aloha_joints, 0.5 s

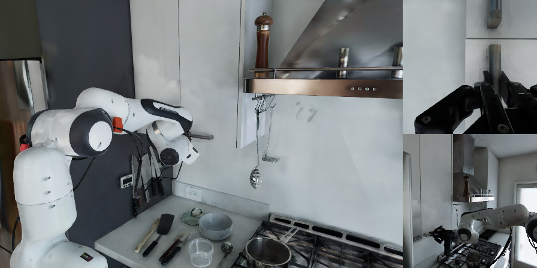R joints 14 -3 -4 -115 142 151 -56, 710 164 534, 88 47 -1, 1 0 100, 16. Camera -243 -602 822, 79 57 -23, 58 -81 0
[0.245, -0.056, -0.063, -2.014, 2.483, 2.643, -0.982, 0.17]

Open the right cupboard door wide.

[0.199, -0.307, -0.193, -2.326, 2.045, 2.349, -0.703, 0.00]
